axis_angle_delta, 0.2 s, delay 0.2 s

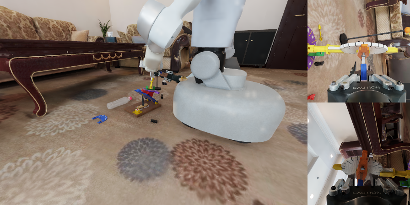R 383 -90 269, 67 66 32, 14 31 -94, 34. L 364 -59 283, 31 -89 -34, 0 -36 93, 13. Camera -126 840 474, 47 -78 -41, -86 -52 0

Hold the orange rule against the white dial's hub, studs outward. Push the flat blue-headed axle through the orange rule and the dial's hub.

right position: 0.0 0.0 0.0; rotation: 0.06 -0.86 -0.50 0.1; gripper: 3.5
left position: 1.1 0.1 0.1; rotation: -0.27 0.96 -0.11 0.3; gripper: 0.0
